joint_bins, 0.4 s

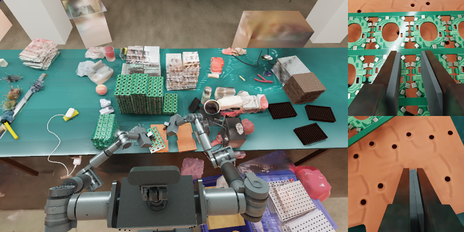R joints 145 -93 -112 -44 49 77 -60, 588 -17 37, 16 60 -79, 97 -25 1, 0. L joints -110 -82 143 -102 -28 67 9, 504 64 50, 27 -61 -75, -91 -41 0, 14. Camera -107 -41 1309, 54 -4 -84, -3 -100 2

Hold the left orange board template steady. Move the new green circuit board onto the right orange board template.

128 128 128 128 128 128 128 0 125 128 128 123 126 134 125 27
